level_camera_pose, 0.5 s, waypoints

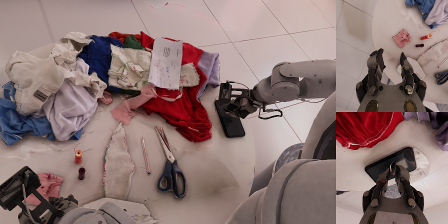R 471 785 554, -21 97 11, 18 -7 98, 14. L -75 655 142, -45 82 34, 61 0 80, 41. Camera 822, 24 81 53, 96 -28 0
R618696388479597511518493598014 L481664285455582534561500580041

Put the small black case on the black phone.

R621699386479597511518493598000 L481664285455582535561500580042
